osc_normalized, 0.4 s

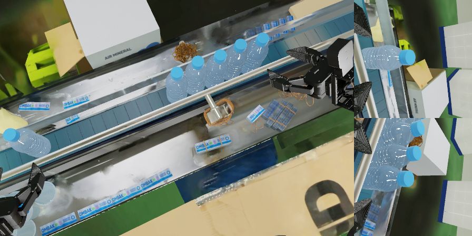R 442 -385 225, 80 24 -55, 29 -96 -1, 77. L 484 333 227, 80 -25 -55, -30 -95 -1, 77. Camera 227 24 989, 24 -12 -96, -45 -89 0

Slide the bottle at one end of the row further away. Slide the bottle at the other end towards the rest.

[0.052, -0.002, -0.016, 0.000, 0.000, 0.000, -0.60, 0.063, -0.012, -0.010, -0.003, 0.001, -0.014, -0.61]
